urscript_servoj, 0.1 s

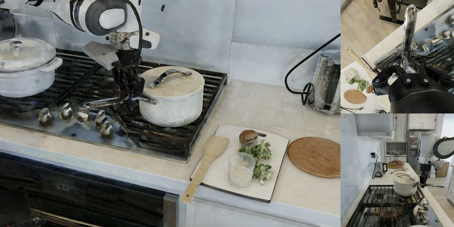R joints 16 1 2 -118 -1 119 6, 521 165 142, -3 -1 -100, -18 98 0, 41. Camera 198 -799 724, 36 77 -53, 90 -43 0
servoj([0.2771, 0.0222, 0.0305, -2.0654, -0.0151, 2.0733, 0.1079])
rq_move(135)

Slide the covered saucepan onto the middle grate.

servoj([0.2779, 0.0063, 0.0312, -2.0968, -0.0266, 2.1137, 0.0978])
rq_move(251)
